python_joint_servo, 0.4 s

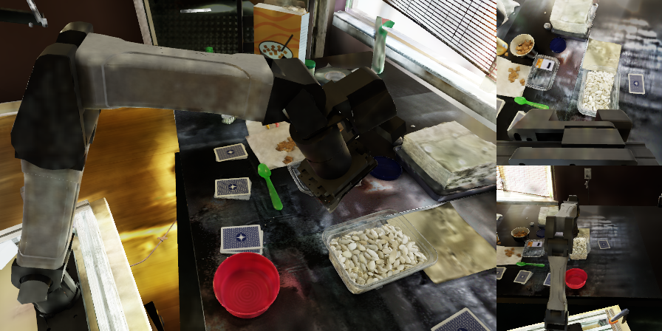R joints -22 117 104 -48 -13 -16, 450 -150 164, 53 3 -85, -3 -100 -5, 23. Camera 157 -400 564, 38 66 -65, 86 -51 -3
arm.servo_j([-0.376, 2.035, 1.824, -0.843, -0.221, -0.275])
arm.gripper.move(0.023)

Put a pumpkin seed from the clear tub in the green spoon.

arm.servo_j([-0.402, 2.263, 2.060, -0.986, -0.242, -0.320])
